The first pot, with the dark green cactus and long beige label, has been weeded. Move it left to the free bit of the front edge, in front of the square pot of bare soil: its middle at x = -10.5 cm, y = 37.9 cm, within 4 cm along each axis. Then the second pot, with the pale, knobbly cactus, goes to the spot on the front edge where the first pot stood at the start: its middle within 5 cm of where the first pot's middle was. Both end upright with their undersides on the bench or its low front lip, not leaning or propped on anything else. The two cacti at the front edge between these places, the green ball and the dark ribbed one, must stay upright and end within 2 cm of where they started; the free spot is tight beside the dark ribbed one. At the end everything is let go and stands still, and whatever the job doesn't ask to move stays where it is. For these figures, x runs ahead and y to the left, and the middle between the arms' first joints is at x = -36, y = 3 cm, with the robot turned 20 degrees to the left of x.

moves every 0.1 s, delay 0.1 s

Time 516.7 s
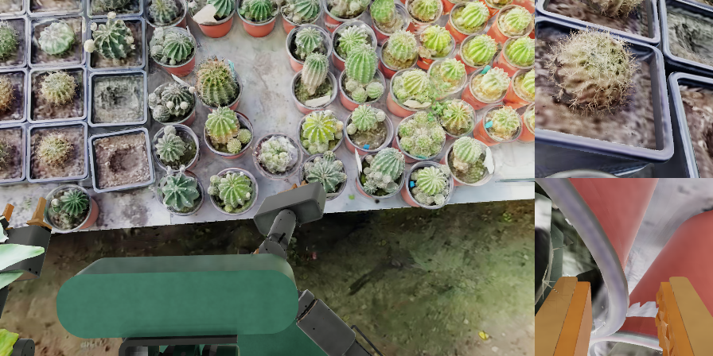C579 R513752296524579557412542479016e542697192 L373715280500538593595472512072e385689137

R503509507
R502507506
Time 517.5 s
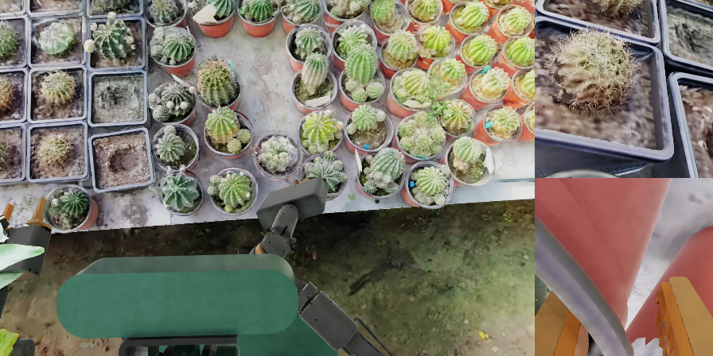C579 R515755298524579557412542479015e543698195 L373715280500538593595472512072e385689137

R501499501500501500485
R501499501500500500494
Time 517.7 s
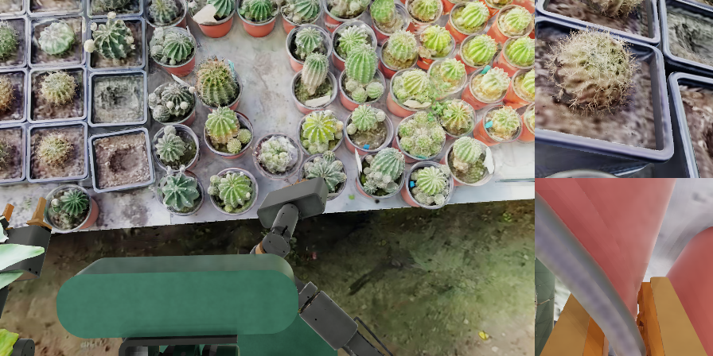C579 R514755299524579557411541480005e543698195 L373715280500538593595472512072e385689137

R501499500
hold
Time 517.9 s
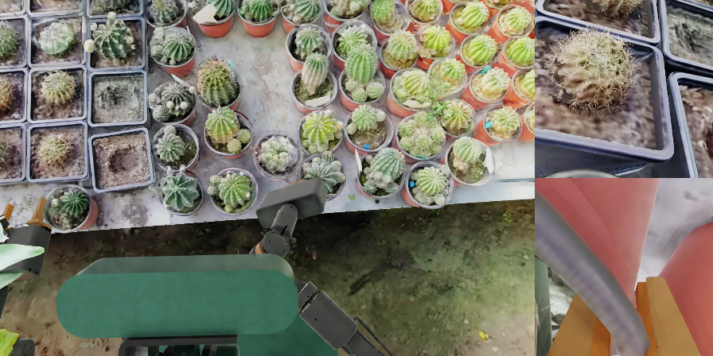C579 R514755299524579557411541480005e543698195 L373715280500538593595472512072e385689137

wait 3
R500496499
R500492499
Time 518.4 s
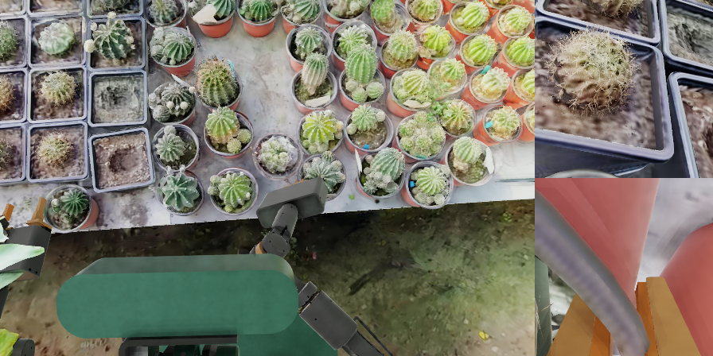C579 R515755298524579556411542479005e543698195 L373715280500538593595472512072e385689137

R499485496
R499479494
